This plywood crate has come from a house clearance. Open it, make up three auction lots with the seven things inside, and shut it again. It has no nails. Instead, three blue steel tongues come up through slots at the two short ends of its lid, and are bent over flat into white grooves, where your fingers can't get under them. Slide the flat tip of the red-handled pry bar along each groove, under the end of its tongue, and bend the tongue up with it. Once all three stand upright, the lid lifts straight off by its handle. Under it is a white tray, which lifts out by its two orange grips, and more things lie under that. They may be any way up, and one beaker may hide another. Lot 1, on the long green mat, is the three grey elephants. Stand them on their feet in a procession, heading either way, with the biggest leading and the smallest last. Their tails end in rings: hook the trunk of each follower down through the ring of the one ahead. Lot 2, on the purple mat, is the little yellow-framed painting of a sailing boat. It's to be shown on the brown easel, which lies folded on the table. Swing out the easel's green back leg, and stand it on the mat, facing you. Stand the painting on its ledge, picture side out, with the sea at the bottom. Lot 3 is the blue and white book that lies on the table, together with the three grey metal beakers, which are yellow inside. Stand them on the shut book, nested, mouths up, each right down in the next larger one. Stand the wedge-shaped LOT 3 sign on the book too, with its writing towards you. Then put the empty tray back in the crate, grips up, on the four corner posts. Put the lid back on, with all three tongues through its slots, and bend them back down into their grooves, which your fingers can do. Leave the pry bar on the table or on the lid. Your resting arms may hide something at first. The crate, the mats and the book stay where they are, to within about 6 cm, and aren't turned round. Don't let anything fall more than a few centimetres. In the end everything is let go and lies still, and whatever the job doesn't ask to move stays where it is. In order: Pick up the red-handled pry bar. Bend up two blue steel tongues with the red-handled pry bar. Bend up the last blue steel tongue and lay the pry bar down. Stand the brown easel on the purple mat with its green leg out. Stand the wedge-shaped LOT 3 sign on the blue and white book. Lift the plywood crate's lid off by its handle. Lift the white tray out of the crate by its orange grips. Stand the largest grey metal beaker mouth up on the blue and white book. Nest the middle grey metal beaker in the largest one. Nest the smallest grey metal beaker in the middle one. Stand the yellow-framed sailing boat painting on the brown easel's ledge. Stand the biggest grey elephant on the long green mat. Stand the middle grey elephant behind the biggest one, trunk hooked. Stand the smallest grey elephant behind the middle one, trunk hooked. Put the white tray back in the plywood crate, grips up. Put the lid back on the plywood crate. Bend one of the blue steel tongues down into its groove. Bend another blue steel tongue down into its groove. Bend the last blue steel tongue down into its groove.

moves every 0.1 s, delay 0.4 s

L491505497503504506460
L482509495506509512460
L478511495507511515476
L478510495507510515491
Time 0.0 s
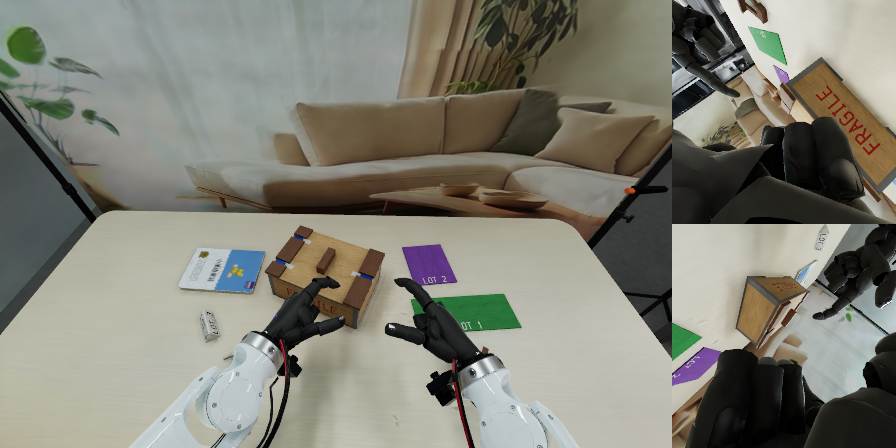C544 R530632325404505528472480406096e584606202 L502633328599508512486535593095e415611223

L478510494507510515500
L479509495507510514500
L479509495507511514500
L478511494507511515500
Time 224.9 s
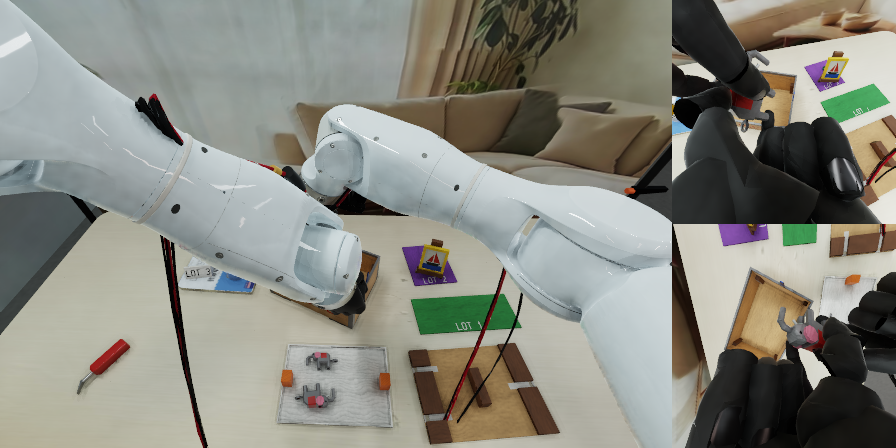C544 R500613351537583458557444440046e565555301 L501618344480538590557580479042e446511294

R499500500500500500490
R499500499500500500490
R499500499500500500490
hold
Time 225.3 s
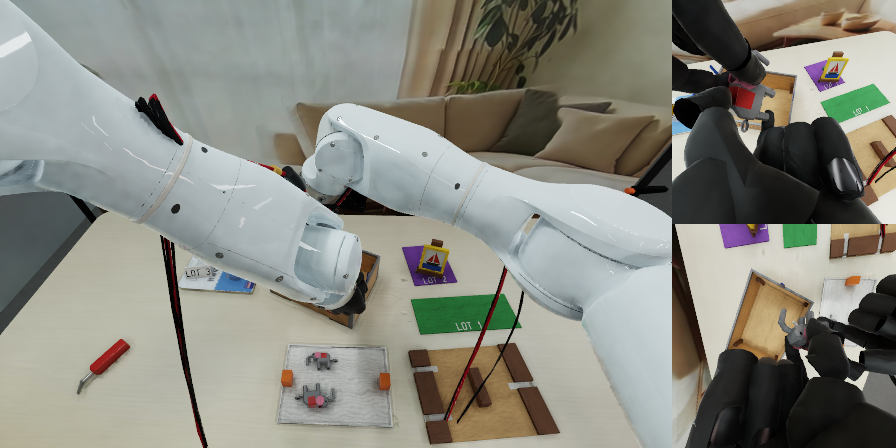C544 R501612351538582458557443440024e565555301 L501617344480538590557580479042e446511294

hold
hold
hold
L500500500500500500538
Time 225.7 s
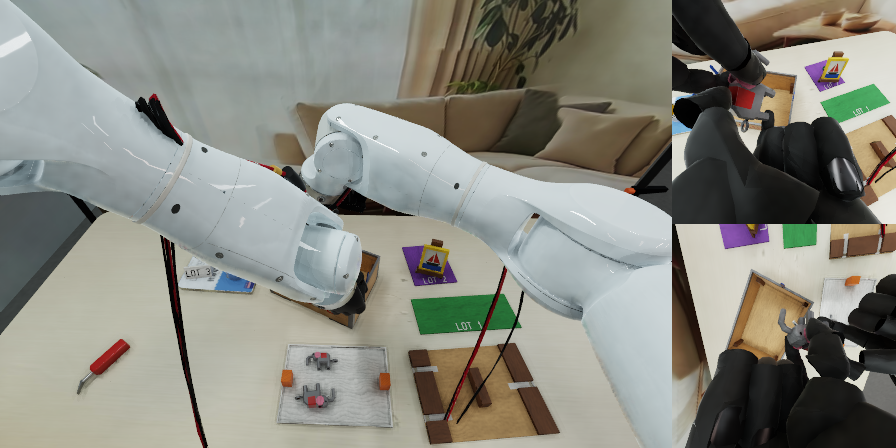C544 R501612351538582458557443440024e565555301 L501618344480538590557580479042e446511294

L500500500500500500538
L500500500500500500519
hold
hold
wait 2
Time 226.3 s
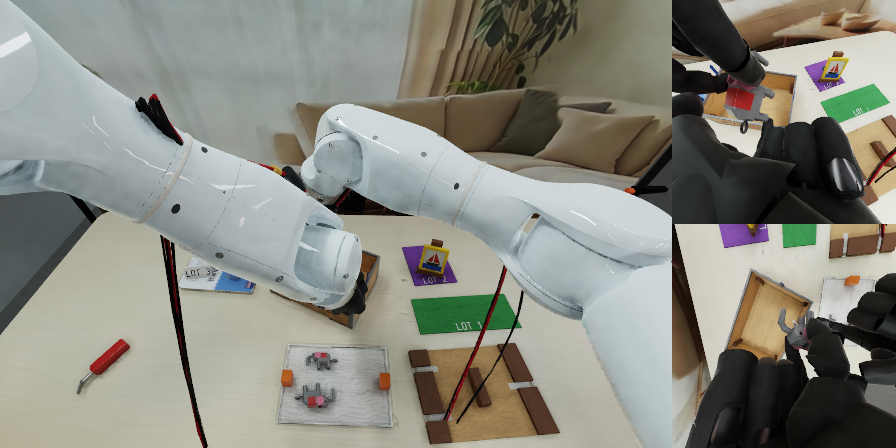C544 R500612351538582458557443440024e565555301 L501618344480538590557580479072e446511294

R501500501 L503496486499499499500
L505493471497497498500
L507493466496498498500
R514505501502503502490 L502500476494495495500
R528510501503506505490 L497508485492491493500
R529511500502506504490 L496509491493492494500
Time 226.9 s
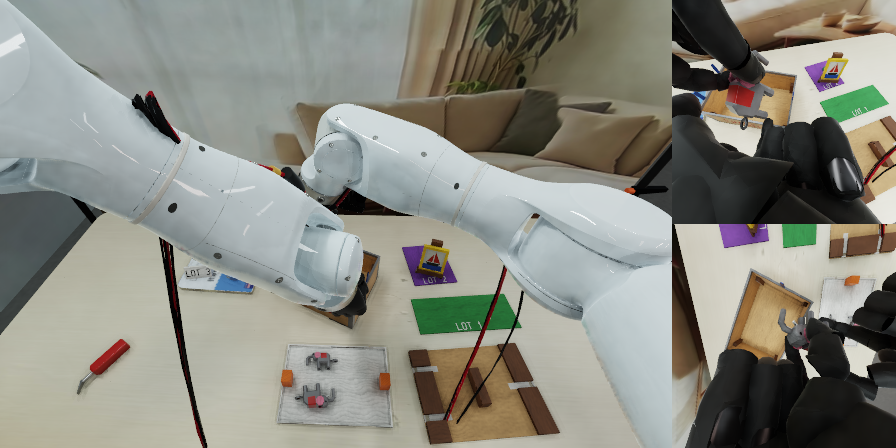C544 R500612351538582458557443440024e566555300 L502616339478539589558579480073e444511294

R528511498502505504490 L498509493494494494500
R529511498503506505490 L497509494493493494500
R537514499503508505490 L496511493492492494500
R524510498502505504490 L498507496495495495500
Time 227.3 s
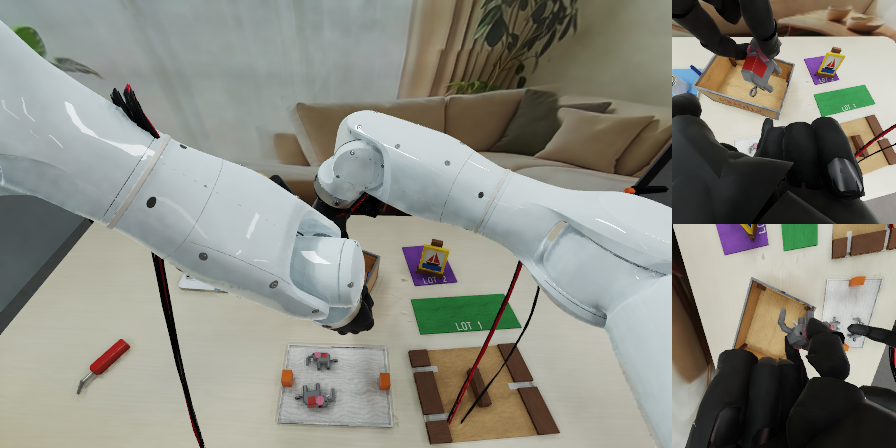C544 R509615352531585458555448435024e575557298 L501617332473549583566572479073e440511294

R524510498502505504490 L497507496495495496500
R529511499503506506490 L496509495494493495500
R538514499503508505490 L496510495493492494500
R526510498502506504490e521511482 L497507496495494495500
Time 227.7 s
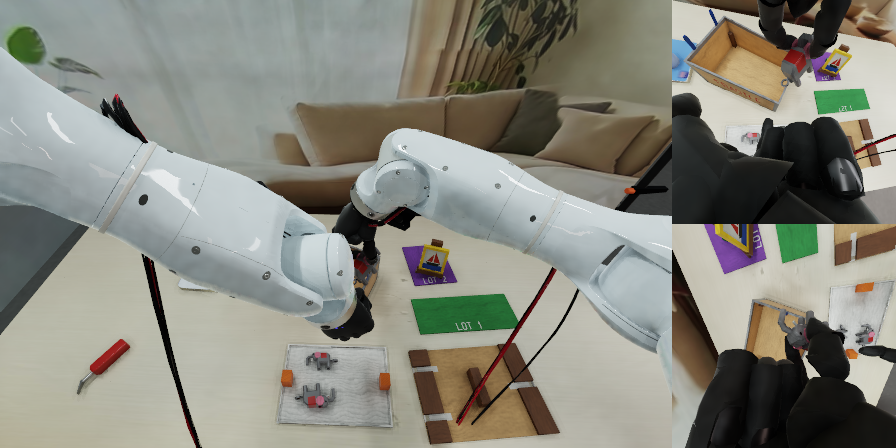C544 R520620352522589460552454428024e588560292 L500621330470558575573565479073e436515295

R524509498502505504490e519511481 L497507496495494495500
R528511498503506506490 L497509495493493494500e493505501
R536514499503508505490 L496510494493492494500e492506501
R526510498502506503490 L496507497495495496500
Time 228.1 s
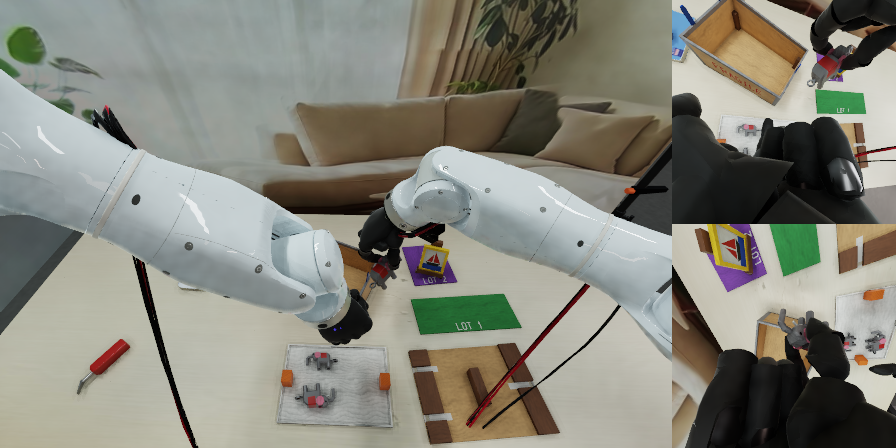C544 R532624352512592463549462421024e599563284 L498624328467566567579558482073e432517296

R525510498502505504490 L496508496495495496500
R529511499503506506490 L496509496494493495500
R538515499503508505490 L495511495493492494500
R526510498502506503490 L496507497495494496500
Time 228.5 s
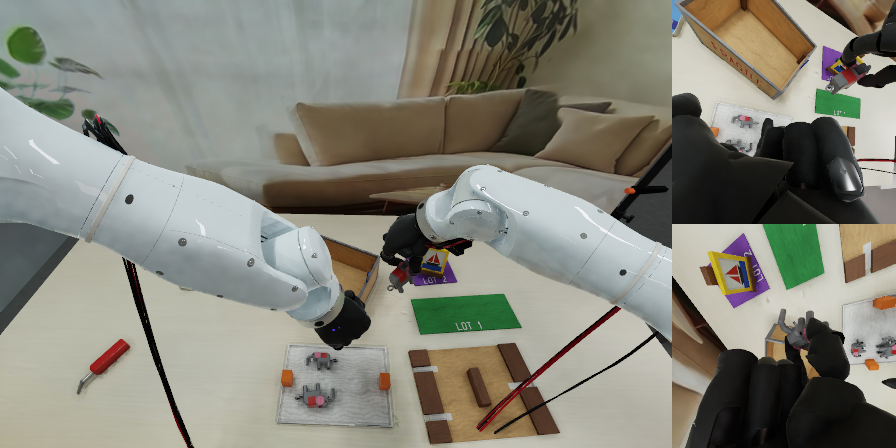C544 R543628352503594466544468416024e607565275 L497627326467574558585550484073e428520296

R525510498502506503490 L496508496494494496500
R529511499503506505490 L496509495493493494500
R538515498503508505490 L495510495493492494500
R527511499502506503490 L496508496495494496500
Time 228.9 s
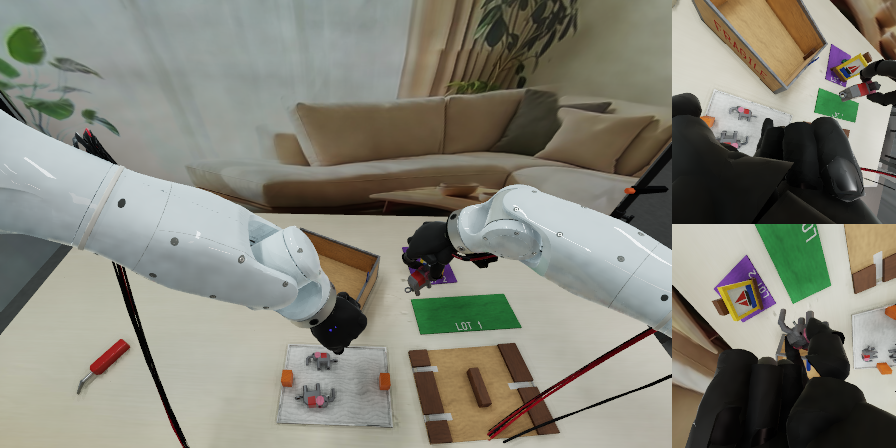C544 R554633352493595471538475411024e613565267 L495630325467581549589543489073e424523296

R526510499502506503490 L497508496495494496500
R530511500503507505490 L496509495493493494500
R540515498502508505490 L495510495493492494500
R528511498501506503490 L496508497495494496500
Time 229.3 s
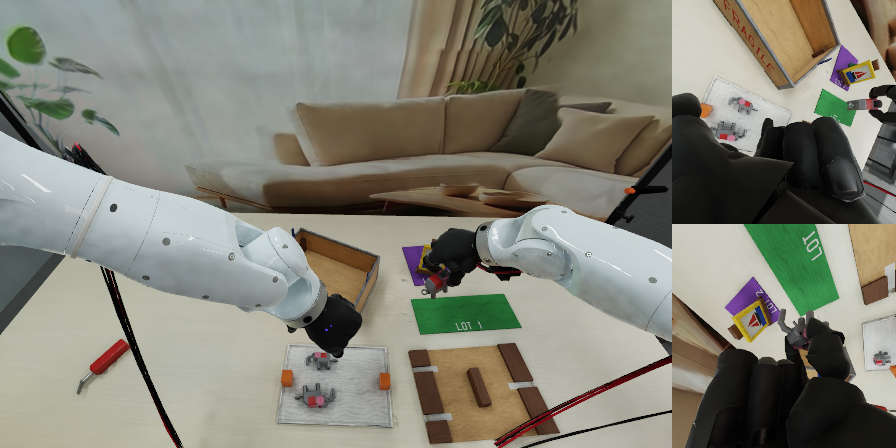C544 R565637351485596476532482407024e617565260 L494633323469587539593536494073e420527296

R527511498502506503490 L497508496495494496500
R530512499503507505490 L496509495493493494500
R540516498503508505490 L495510494493492494500
R528512498502506503490 L496508497495494496500
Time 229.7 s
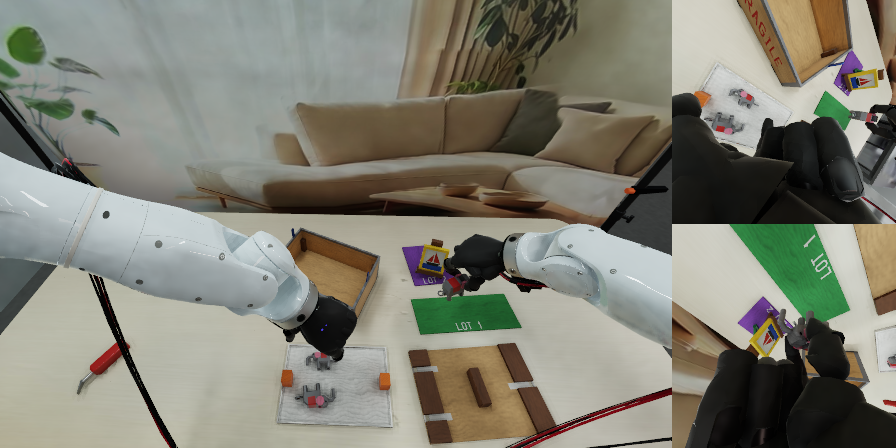C544 R575640352477595481526488404024e619564255 L493636322472591529596530500073e417530296

R528512497501506503490 L496508496495494496500
R530512499503507505490 L496509496494493495500
R539516498503508505490 L495510494493492494500
R527512497501506503490e499508495 L496507496495494496500
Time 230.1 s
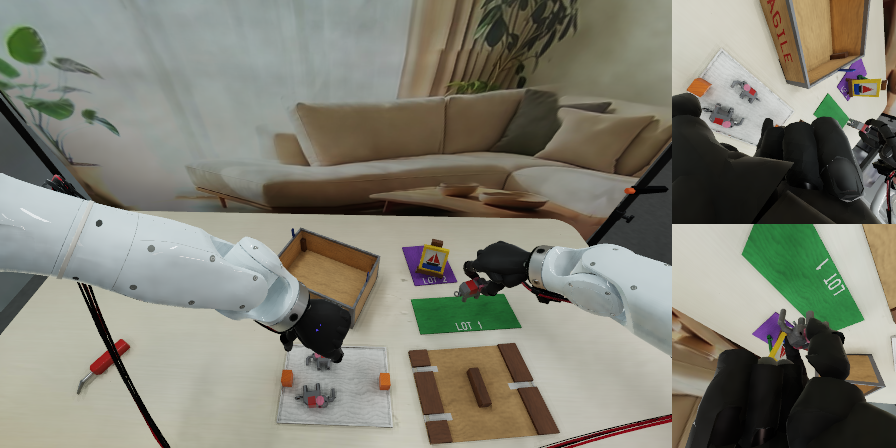C544 R588645352469594489517494402024e620564252 L491640320477596518597522507073e412534295

R518521498500504502490e496514500 L495510495493492494500
R509527500501502503490 L495513493491490492500
R508524498 L494511495493492495500
R504510498 L495511494492492494500
